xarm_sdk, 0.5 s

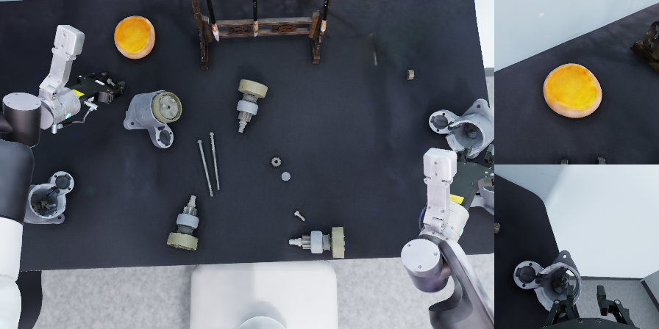R 456 -385 126, 83 -51 -24, -26 -73 64, 30. L 615 373 16, 59 -28 -76, -43 -90 0, 39. Camera 294 10 868, 16 5 -99, 4 -100 -4
right.set_servo_cartesian([456.1, -384.8, 125.6, 110.8, -47.0, 42.7])
right.set_gripper_position(370)
left.set_servo_cartesian([615.1, 373.0, 15.6, -179.8, -40.7, -25.4])
left.set_gripper_position(483)

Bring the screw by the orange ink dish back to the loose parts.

right.set_servo_cartesian([456.3, -384.7, 125.9, 110.8, -47.1, 42.8])
right.set_gripper_position(366)
left.set_servo_cartesian([615.9, 373.7, 15.5, -179.7, -40.9, -25.5])
left.set_gripper_position(0)
